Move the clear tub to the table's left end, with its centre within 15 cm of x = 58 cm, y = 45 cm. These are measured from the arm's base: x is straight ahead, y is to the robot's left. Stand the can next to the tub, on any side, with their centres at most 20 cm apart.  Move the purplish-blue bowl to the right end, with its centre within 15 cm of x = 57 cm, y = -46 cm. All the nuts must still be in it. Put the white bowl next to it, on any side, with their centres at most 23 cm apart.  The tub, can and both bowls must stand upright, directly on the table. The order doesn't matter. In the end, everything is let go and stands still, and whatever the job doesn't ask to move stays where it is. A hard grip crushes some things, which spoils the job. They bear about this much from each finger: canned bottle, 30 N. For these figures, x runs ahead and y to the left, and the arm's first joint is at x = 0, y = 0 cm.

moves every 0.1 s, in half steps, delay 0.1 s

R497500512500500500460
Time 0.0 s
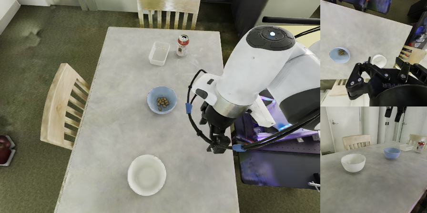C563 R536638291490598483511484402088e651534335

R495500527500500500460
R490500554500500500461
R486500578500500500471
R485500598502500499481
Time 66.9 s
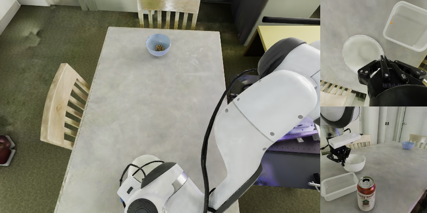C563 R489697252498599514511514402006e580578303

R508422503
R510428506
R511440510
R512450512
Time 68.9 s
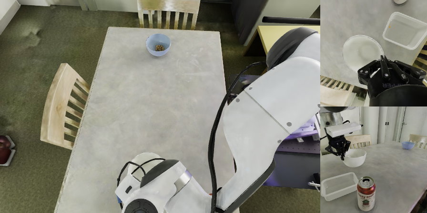C563 R491687253499599514511514402006e582572305

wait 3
R500500509
R504496518
R511494541
R521492561
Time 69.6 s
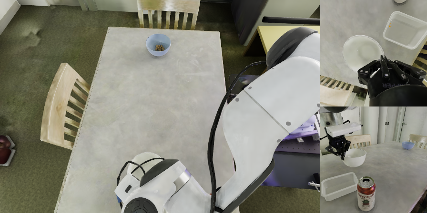C563 R490687253499599514511514402006e583572305

R529488584
R537484595
R543482603
R547482606
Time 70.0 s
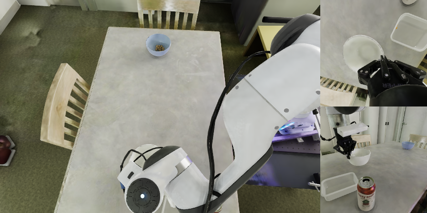C563 R492688263499599513510513401006e584567309

R547484606
R547484606
R546484604
R546484604
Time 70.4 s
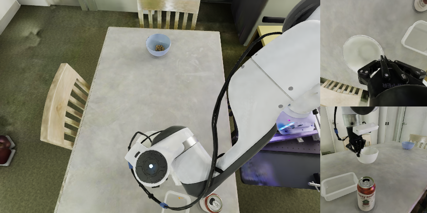C563 R496687277500599513510513401006e588560316

R546484604
R545484603
R543484603
R542484602
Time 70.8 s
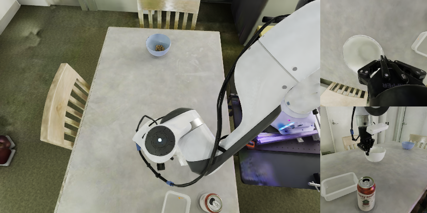C563 R501687292500599514510514401006e592555321

R540484601
R540484601
R539484599
R539484599
